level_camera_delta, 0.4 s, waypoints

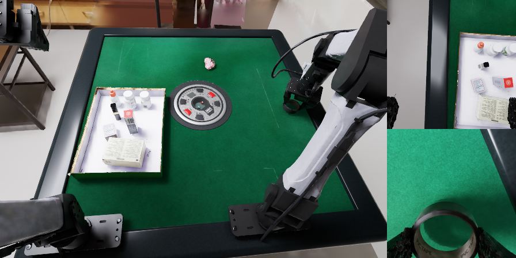R 394 529 467, 6 99 11, 91 0 -42, 56. L -302 236 322, -6 86 50, 100 2 9, 94. Camera 557, 6 84 55, 100 -7 0

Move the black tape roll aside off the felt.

R501474504504500500493
